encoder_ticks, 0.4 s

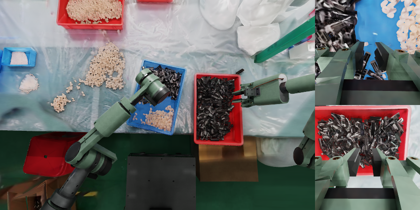R joints 155 -68 -88 -63 43 125 -70, 573 -310 175, 0 29 -96, 100 -2 0, 21. L joints 12 105 -48 -26 -51 87 56, 589 46 46, -2 -12 -99, -98 21 0, 19. Camera 451 41 834, 12 0 -99, 2 -100 0
3811,1279,1051,1333,2539,3465,1253,21,2183,3246,1498,1752,1464,3040,2682,19

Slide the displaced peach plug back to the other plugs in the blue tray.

3807,1273,1057,1330,2533,3466,1253,20,2183,3246,1499,1752,1464,3040,2682,18
